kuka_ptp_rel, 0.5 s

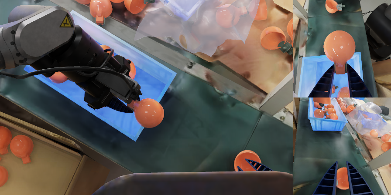R joints 43 -58 24 -122 141 10 53, 204 -216 120, 74 46 -50, 64 -72 28, 20. L joints -71 45 -78 -72 -60 -63 8, 350 36 145, -30 -53 -80, -83 56 -6, 26. Camera 122 5 930, 29 -1 -96, -2 -100 0

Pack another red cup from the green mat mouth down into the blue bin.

R: PTP_REL {A1 7.24, A2 16.96, A3 -11.88, A4 -2.41, A5 5.25, A6 -16.70, A7 -6.33}
R: GRIP(19.9)
L: PTP_REL {A1 -10.62, A2 -4.79, A3 -9.95, A4 -2.85, A5 -18.42, A6 -0.82, A7 -8.52}
L: GRIP(0.0)
